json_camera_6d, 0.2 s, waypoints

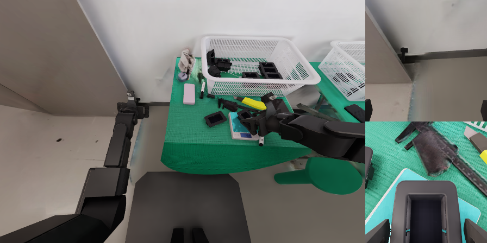R 275 -12 479, -32 -18 93, 88 -41 22, 65. L -251 -85 634, -10 -46 88, 99 7 15, 99. Base. Camera 460, 0 -50 -87
{"right": {"position": [0.275, -0.012, 0.479], "rotation": [-0.344, -0.891, -0.295, 0.882, -0.415, 0.225], "gripper": 0.065}, "left": {"position": [-0.251, -0.085, 0.634], "rotation": [0.133, -0.885, -0.447, 0.986, 0.072, 0.151], "gripper": 0.099}, "base": [0.000, 0.000, 0.000]}

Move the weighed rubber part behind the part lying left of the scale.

{"right": {"position": [0.275, -0.012, 0.479], "rotation": [-0.344, -0.891, -0.296, 0.882, -0.415, 0.225], "gripper": 0.060}, "left": {"position": [-0.251, -0.085, 0.634], "rotation": [0.133, -0.885, -0.447, 0.986, 0.072, 0.151], "gripper": 0.099}, "base": [0.000, 0.000, 0.000]}
